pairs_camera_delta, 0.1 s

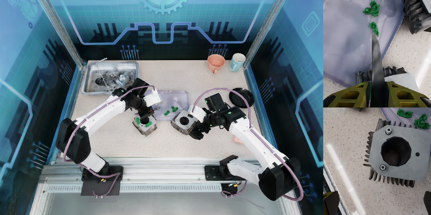R 163 85 879, -46 25 85, 47 -75 47, 92. L -57 13 927, 41 24 88, 42 81 -42, 17. Camera 960, -1 -50 -86

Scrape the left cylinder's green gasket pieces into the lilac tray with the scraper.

R: position x=-33 y=-1 z=+1 rotation rx=+1.5 ry=+3.5 rz=+6.0 grip=+1 | L: position x=-17 y=-16 z=-23 rotation rx=+2.3 ry=+5.6 rz=+5.9 grip=-17
